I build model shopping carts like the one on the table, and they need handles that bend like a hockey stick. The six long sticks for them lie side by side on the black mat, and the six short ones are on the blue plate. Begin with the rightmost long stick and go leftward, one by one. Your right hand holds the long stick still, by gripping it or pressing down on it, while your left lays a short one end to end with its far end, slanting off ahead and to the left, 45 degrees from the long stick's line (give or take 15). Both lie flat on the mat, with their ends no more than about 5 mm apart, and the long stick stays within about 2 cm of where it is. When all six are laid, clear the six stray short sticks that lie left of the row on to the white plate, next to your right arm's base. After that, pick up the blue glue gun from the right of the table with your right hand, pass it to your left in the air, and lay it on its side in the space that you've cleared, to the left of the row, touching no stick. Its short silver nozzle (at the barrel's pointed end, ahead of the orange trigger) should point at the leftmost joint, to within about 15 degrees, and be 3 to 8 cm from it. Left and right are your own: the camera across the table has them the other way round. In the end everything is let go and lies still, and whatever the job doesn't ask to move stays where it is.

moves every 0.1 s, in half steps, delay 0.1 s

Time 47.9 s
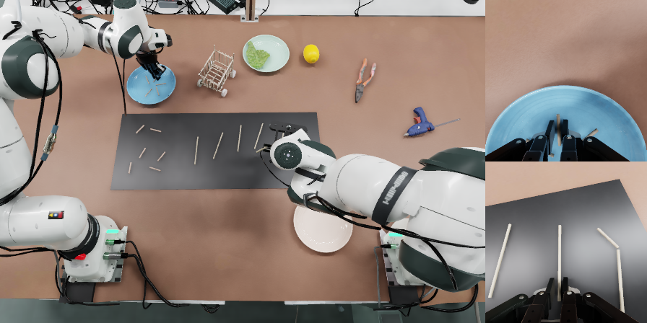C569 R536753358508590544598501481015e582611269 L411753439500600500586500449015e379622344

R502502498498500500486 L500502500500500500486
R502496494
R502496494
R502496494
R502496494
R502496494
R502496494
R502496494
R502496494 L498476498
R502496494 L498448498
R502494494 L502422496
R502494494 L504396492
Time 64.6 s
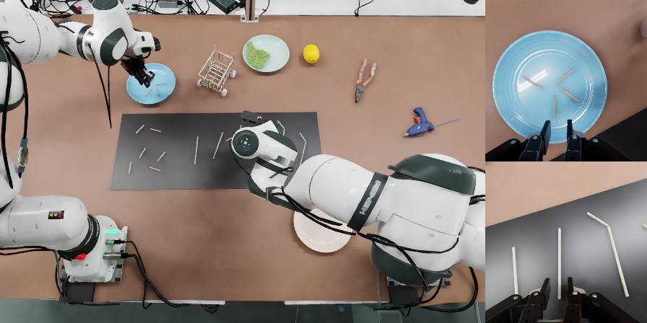C569 R513749363513590542596500470027e574621270 L406737419499600500587500450025e379602326

L489536528502508498500
L491530530502508500500
L493526530502506500500
L493526530502506500500
L493524530502506500500
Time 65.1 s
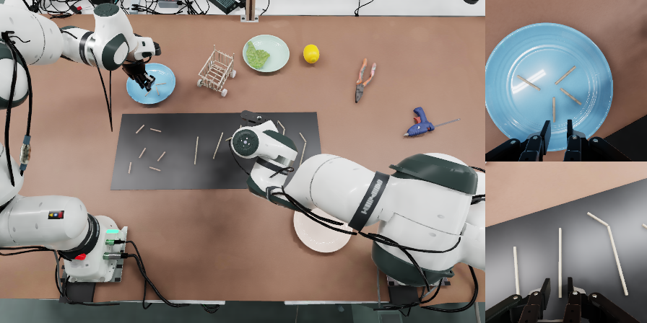C569 R513749363513590542596500470027e574620270 L405742418500600499586499450025e379604328

L493526530502506500500
L495526530502508502500
L495520530504508502500
L495516532504508502500
L495512532504506502500
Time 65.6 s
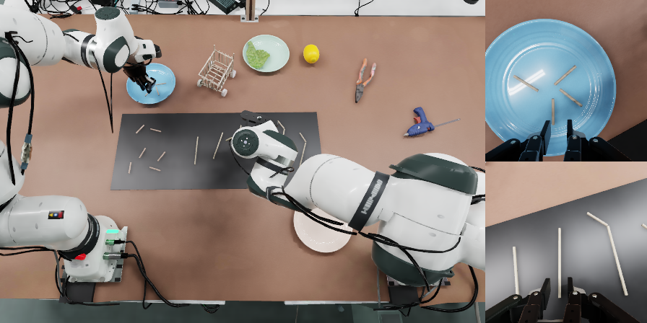C569 R513749363513590542595500470027e574620270 L405745418501600499586499450025e379605330

L493510530502506502500
L493510530502506502500
L493510530502506502500
L497510528502506502500
L499508522
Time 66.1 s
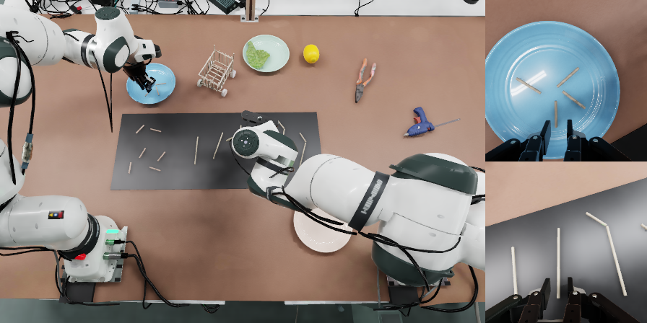C569 R514749363513590542595500470027e574620270 L405745420500600500586500449025e379606330

L503506514
L502502506
hold
L500496496
L498494494
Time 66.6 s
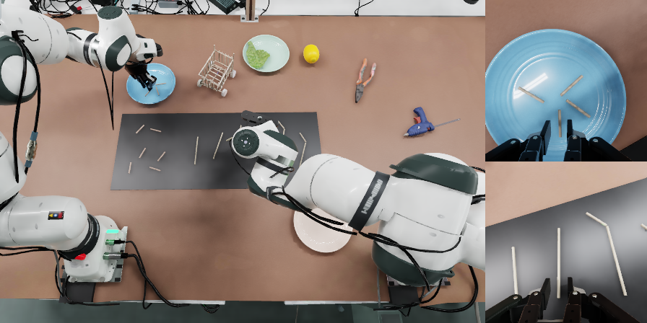C569 R514749363513590542595500470027e574620270 L405747423500600500585500447025e379608333

L498494494
L498494494
L498494494
L498494494
L498494494
L498494494
R498506500 L498502494
R498510500 L496510494
R498514500 L496518494
R496518500 L496524494
R496518500 L500526494
R494520500 L502528498
R494522502 L504530500
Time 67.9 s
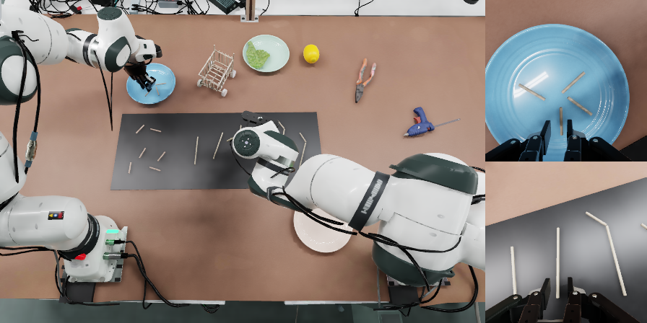C569 R514749363513590542596500470027e574620270 L404748422499600500585500447025e379608333

R494524504500500500488 L506532504
R494524504502500500488 L506532504
R494524506502500500489 L506530506502500498490
R494524508 L506528506502500498490
R494522508 L506524506502500498490
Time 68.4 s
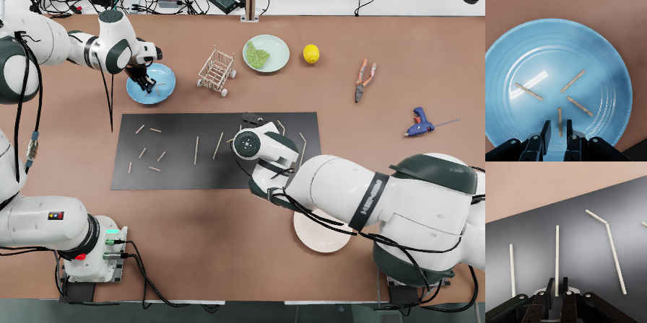C569 R514750362512590542596500471015e574620270 L404750421499600499585500447020e379609334

R494522508 L506522506
R492522508 L506520506
R492522508 L506520508
R492520508 L504518506
R492516510 L504514504
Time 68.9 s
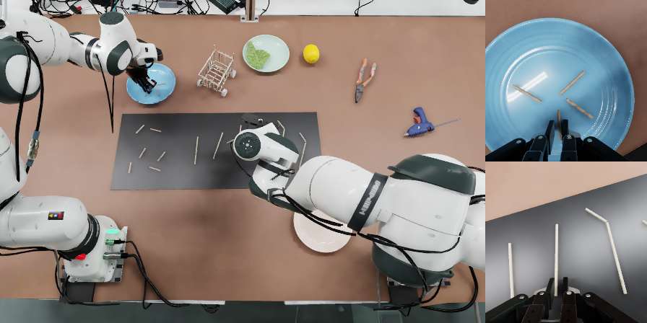C569 R514751362512590542596500471015e574621270 L404752422500600500584500446015e379610334

R492508510 L502506504
R492504508 L500500504
R492500506 L500500504
R494500502 L500500504
L500500504
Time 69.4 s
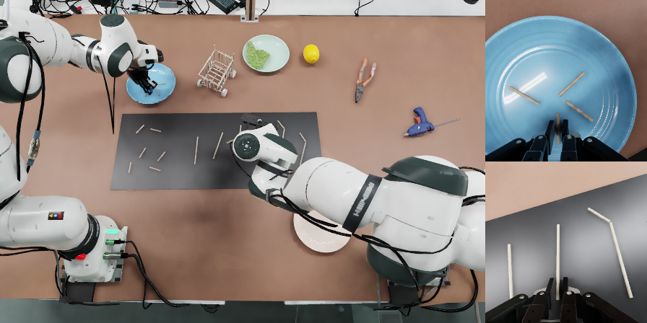C569 R514753363512590543596501471016e573623270 L404753422500600500584500446015e379610335

L500500504
hold
hold
hold
hold
hold
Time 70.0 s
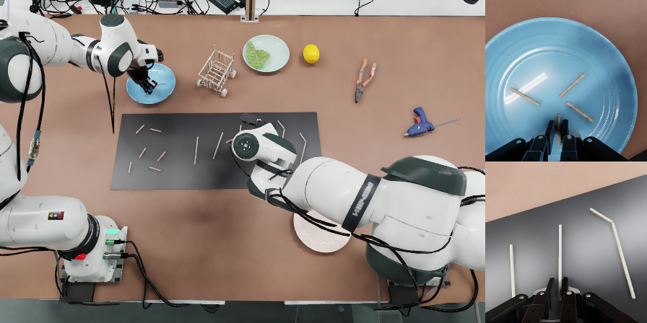C569 R513753363512590543596501471016e572623270 L404753422500600500584500446015e379611335

hold
hold
hold
hold
R502500498498500498485 L500500498500500500485
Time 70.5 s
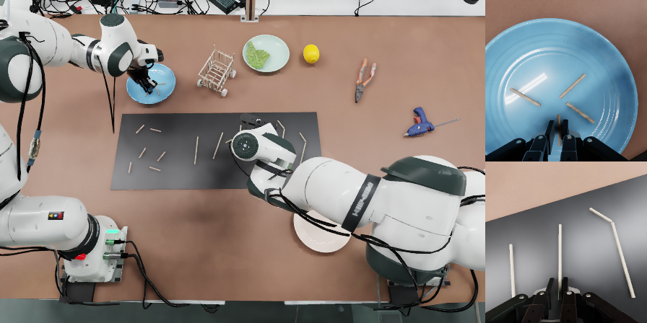C569 R513753363512590543596501471016e572623270 L404753422500600500584500446015e379611335

R502500498498500498485 L500500498500500500485
R502500500500500500486 L500500498500500500486
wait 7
L502472498
L502446498
R502498500 L504418498
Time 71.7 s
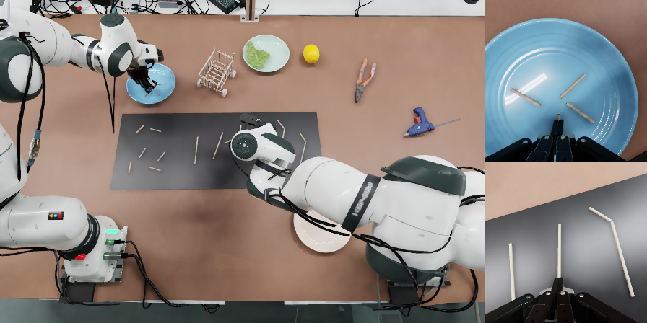C569 R513753363513590542596500471003e572623270 L404753423500600500584500446003e379610335

R502496500 L506394494
R502498500 L521386485498496500497
R502498500 L537390477498492498497
R502498500 L561414468496484496497
R502498500 L579438461496480496497
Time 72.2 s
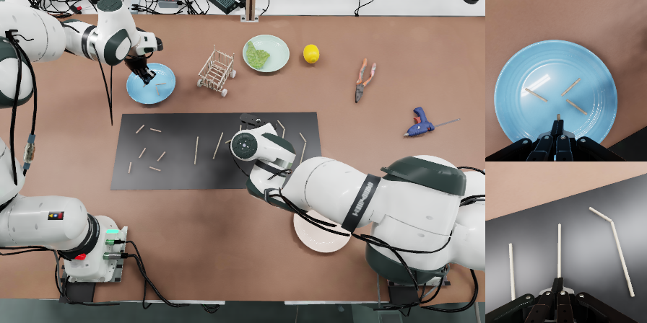C569 R513753363513590542596500471003e572623270 L407739424498600502585502448003e380605329

R502498500 L590462456496476496497
R504498500 L594478456496474496497
R504498500 L594484456496472496497
R504498498 L590484456496472496497
R504498498 L588484458496472496497
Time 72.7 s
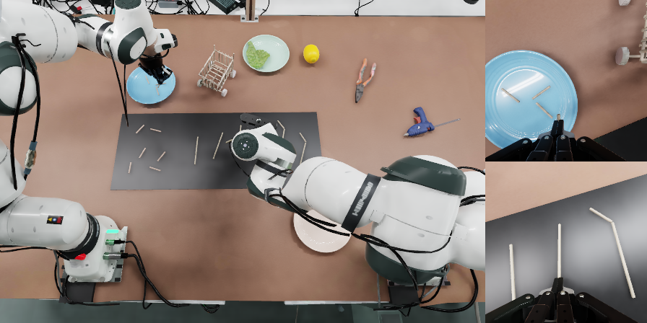C569 R513753363512590543596501471003e572623270 L424734420498600502592502460003e385603326

R502498498 L589484460496472496497
R502498496 L589484464496472496497
R500498496 L591484466496472496497
R500498496 L591486470496472496497
R500498496 L593488472496472496497
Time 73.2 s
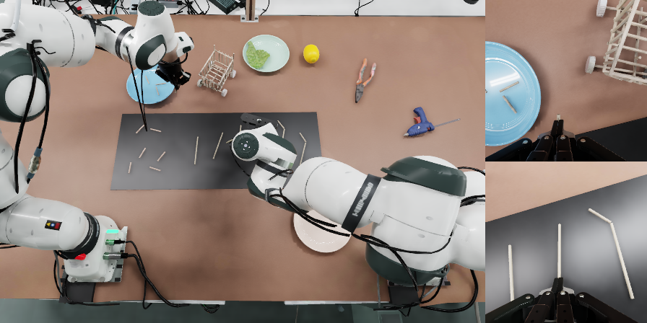C569 R513753363513589543596501471003e572623270 L440734414498600502597502476003e391603325

R498498498 L593490474494472496497
L593494474494472496497
L593496476494472496497
L595498478494472496497
L595498478494472496497
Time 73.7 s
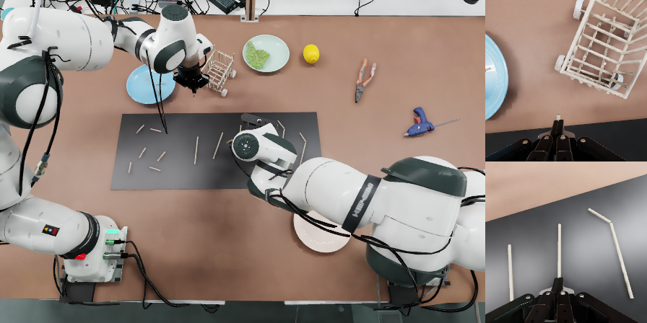C569 R514753363513589543596500471003e572623270 L457733409499600503600502493003e397604325

L595498480494472496497
L595498480494474496497
L593498480494474498497
L593496478494472498497
L595496478494472498497
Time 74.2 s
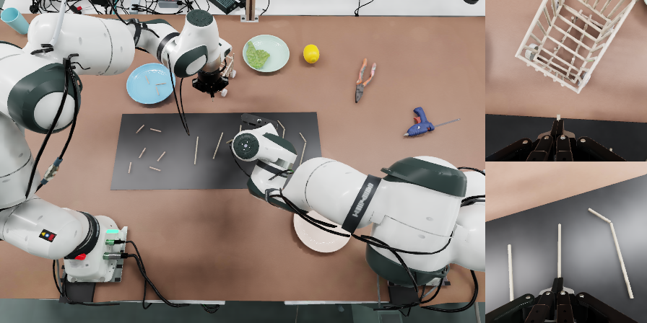C569 R514753363513589543596500471003e572623270 L474733404499600502600501509003e405608325

L595496478494472496497
L595496480494472496497
L595498480494472496497
L595498480494472498497
L597498480494472498497
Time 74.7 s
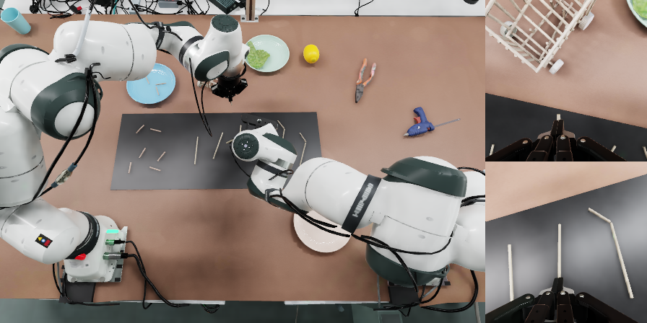C569 R514753363513589543596500471003e572623270 L491733400499600503597500526003e412612326

L599498478494474498497
L599504480494474498497
L597512480494474498497
L589530482494478496497
L581544485494482496497
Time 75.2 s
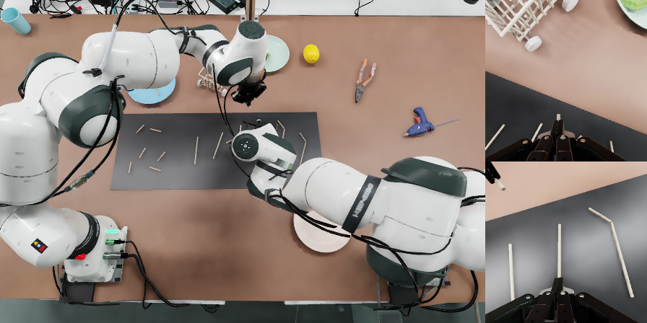C569 R513753363513590543596500471003e572623270 L507734395499600503591500541003e421619326

L558536490492488496497
L540542496494492498497
L526540501494496498497
L518538501494498498497
L516526501494498496497
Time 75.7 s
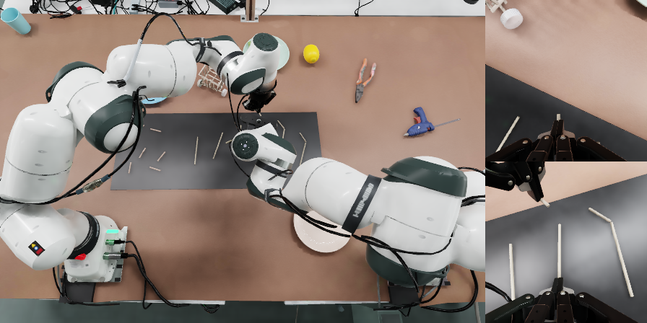C569 R513752363513590543596500471003e572623270 L515743393498600502589501545003e428627327

L516522501496498496497
L516518501496498496497
L516516501
L514510501
L514510501498498494497
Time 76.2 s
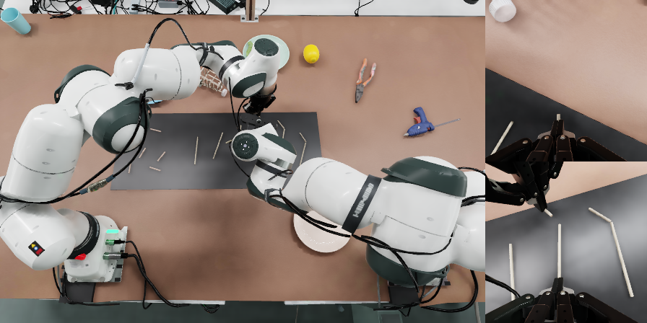C569 R513752363513590543596500471003e572623270 L515749393497600501589502546003e429631328

L514510501498498494497
L514508501
L512508500
L512506500
L512504502
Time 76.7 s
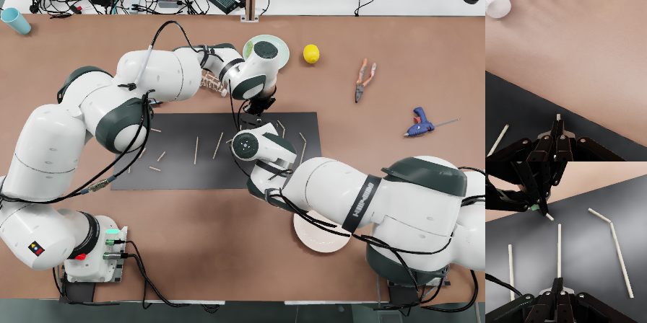C569 R513752363513590543596500471003e572623270 L516751393498600501589501546003e429632329

L512502502
L512500502
L514498501
L514496501
L512496500
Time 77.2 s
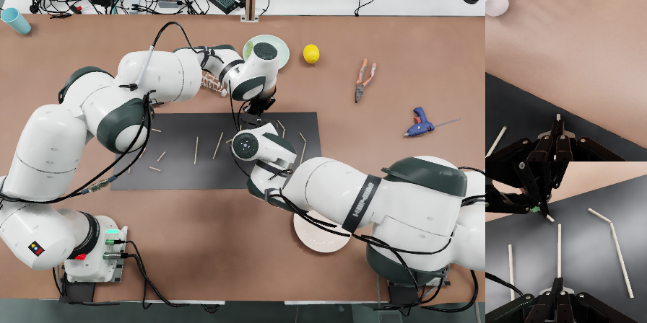C569 R513752363513590543596500471003e572623270 L516752393499600501589501546003e430633329

L508496500
L504498500
hold
hold
hold
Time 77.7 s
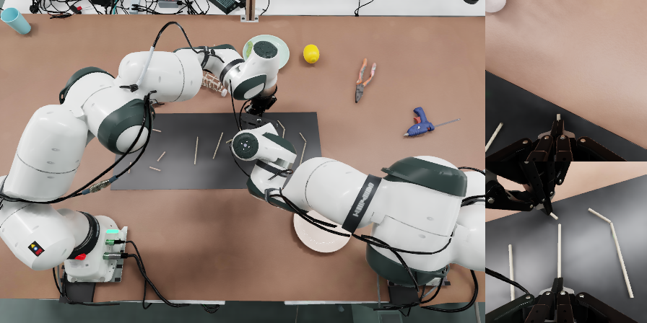C569 R513752363513590543596500471003e572623270 L517752393500600500588500547003e430633329

hold
L500504500
L500506498
L500508498
L502510498
L502508496
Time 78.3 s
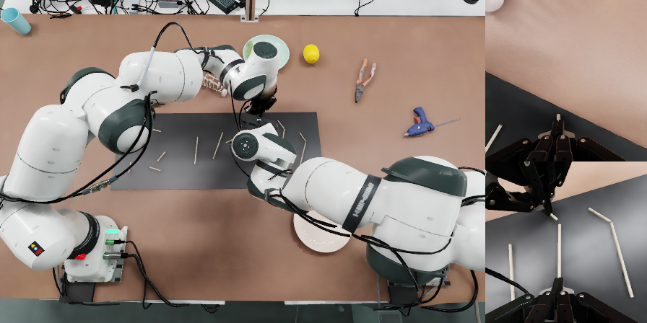C569 R513752363513590543596500471003e572623270 L517752393500600500589500547003e430634329

L502506496
L502504496
L502502496
hold
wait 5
L498500498500500500514
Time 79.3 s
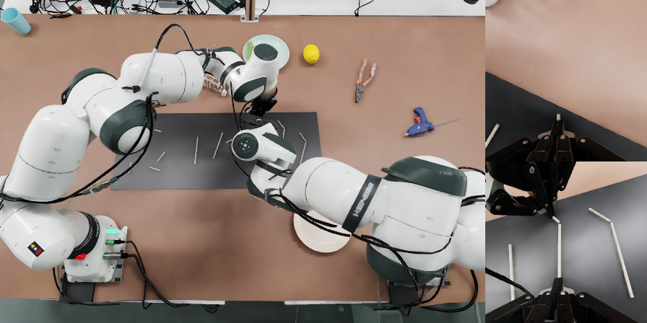C569 R513752363513590542596500471003e572623270 L518754393500600500589500546003e431634329

L498500498500500500512
L498500498500500500512
hold
hold
hold
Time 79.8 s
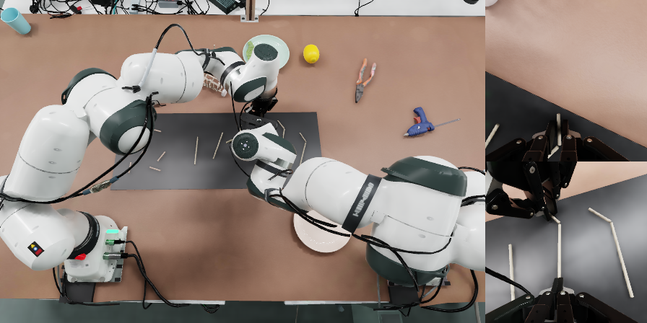C569 R513752363513590542596500471003e572623270 L518754393500600500589500546015e430634329

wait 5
L498470498
L498442500
L496414500
L490394498
L466392499
L446400500
L420426505496504504500
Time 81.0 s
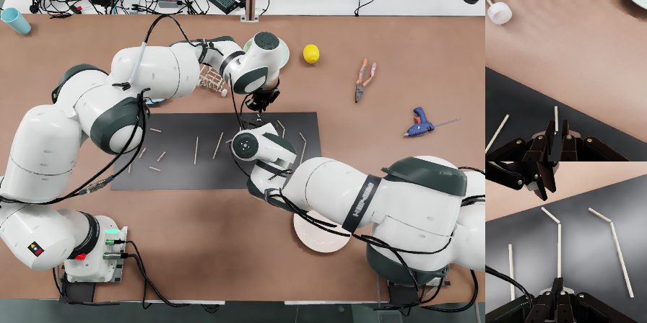C569 R513752363513590542596500471003e572623270 L518741395502600502588498547015e428628327

L400448508496504504500
L388470510494506504500
L386482511496506502500
R500500500500500500520 L390488510496506500500
R500500500500500500520 L394488510
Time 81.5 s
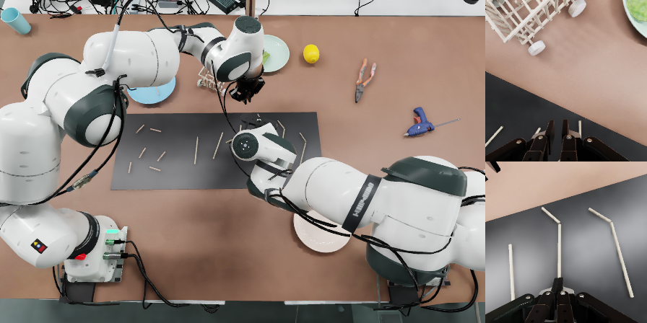C569 R513752363513590542596500471003e573623270 L503734399500600501589500545015e420619326

R500474500500500500519 L398486510
R498448500500500500505 L398484510500506500500
R480432495500494498500 L400484512500506500500
R466426491500486498500 L400484512500506500500
R443446482500478496500 L400484512500506498500
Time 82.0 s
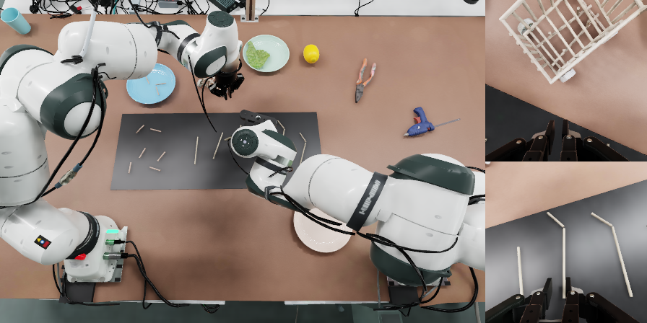C569 R511747364511590542596501472023e574621270 L485735404499600500590500543015e412613327

R429470479502470496500 L400484514500506498500
R429504481502472496505 L400484514500506498505
R431530483504478494505 L400484514498506500505
R454546494504486496505 L402484514498506500506
R472554509506492496500 L405484516500506498500
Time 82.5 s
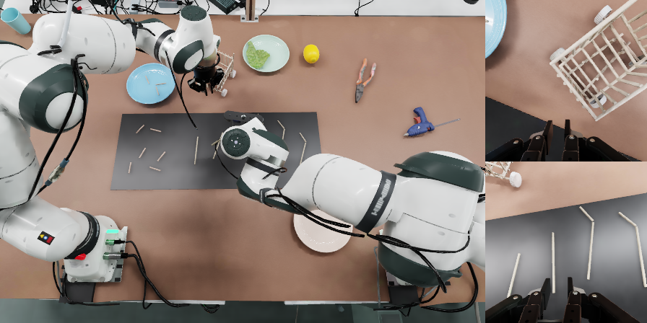C569 R499742358504591542599502487027e575619270 L466735409499600500591501541020e405609326

R487552519506496496500 L407484516500506498500
R491546520506498496500 L407484516500506498500
R489534518506498498500 L406484514
R487526515 L407484516
R486520513 L409484516500506498500
